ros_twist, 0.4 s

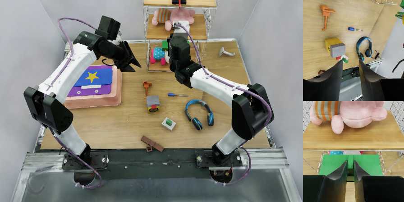R 455 -122 281, 99 -8 -11, -7 -100 2, 10. L 345 60 257, 39 -47 -79, 23 -79 57, 29. Camera -167 -19 861, 49 2 -87, -1 -100 -2

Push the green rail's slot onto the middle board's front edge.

right_twist: {linear: {x: 0.001, y: 0.000, z: 0.000}, angular: {x: 0.00, y: 0.00, z: 0.00}}
right_gripper: {position: 0.000}
left_twist: {linear: {x: 0.000, y: 0.000, z: 0.000}, angular: {x: 0.00, y: 0.00, z: 0.00}}
left_gripper: {position: 0.029}
